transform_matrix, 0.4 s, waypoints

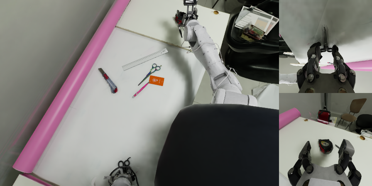R 284 -881 135, 40 -88 -27, -91 -41 0, 95. L 264 85 17, 14 -27 -95, 88 47 -1, 33. Camera 211 23 917, 15 -35 -92, -92 -39 0
right matrix: 0.108 -0.911 0.399 0.284 -0.244 -0.413 -0.877 -0.881 0.964 -0.003 -0.267 0.135; gripper: 0.095
left matrix: -0.450 0.883 0.135 0.264 0.842 0.470 -0.265 0.085 -0.298 -0.005 -0.955 0.017; gripper: 0.033

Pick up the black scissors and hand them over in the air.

right matrix: 0.108 -0.911 0.398 0.283 -0.245 -0.413 -0.877 -0.881 0.963 -0.002 -0.268 0.135; gripper: 0.096
left matrix: -0.449 0.883 0.135 0.263 0.843 0.469 -0.265 0.087 -0.297 -0.005 -0.955 0.012; gripper: 0.032
